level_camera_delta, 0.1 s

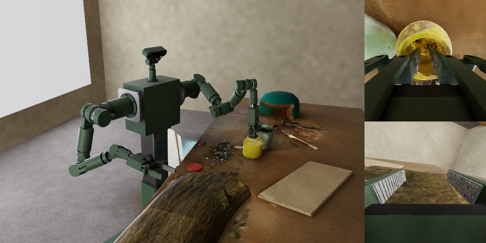R -58 710 1270, 80 7 -60, -58 -14 -80, 85. L 406 763 1729, 5 100 -8, -43 -5 -90, 22. Base. Camera 841, 0 34 94, 100 0 0

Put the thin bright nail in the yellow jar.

R500500500 L500497500500500500501 B500500500
